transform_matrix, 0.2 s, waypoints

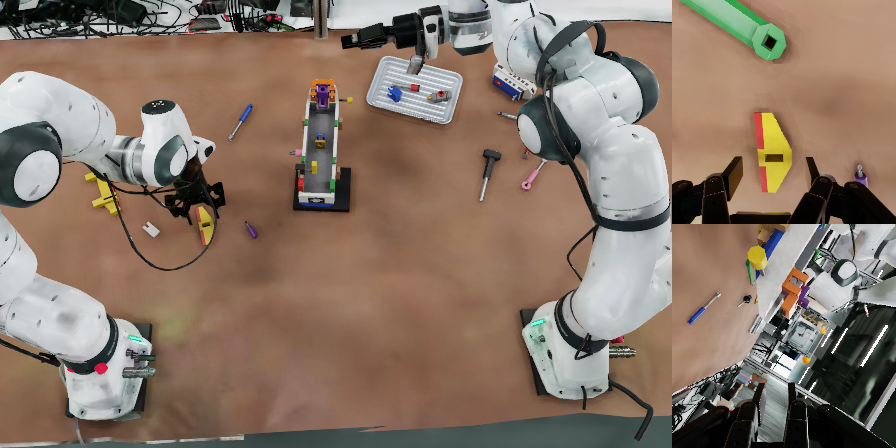R 641 -47 306, -8 99 -13, -51 7 85, 26. L 324 329 39, -25 -6 -97, 24 -97 0, 65. Camera -271 20 1221, 43 -2 -90, -4 -100 0
right matrix: -0.853 -0.515 -0.084 0.641 -0.139 0.070 0.988 -0.047 -0.503 0.855 -0.131 0.306; gripper: 0.026
left matrix: 0.937 0.244 -0.250 0.324 0.237 -0.970 -0.059 0.329 -0.257 -0.004 -0.967 0.039; gripper: 0.065

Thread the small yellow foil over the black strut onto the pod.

right matrix: -0.853 -0.515 -0.084 0.641 -0.139 0.070 0.988 -0.047 -0.502 0.855 -0.131 0.306
left matrix: 0.937 0.244 -0.250 0.320 0.236 -0.970 -0.060 0.328 -0.257 -0.003 -0.966 0.026; gripper: 0.066
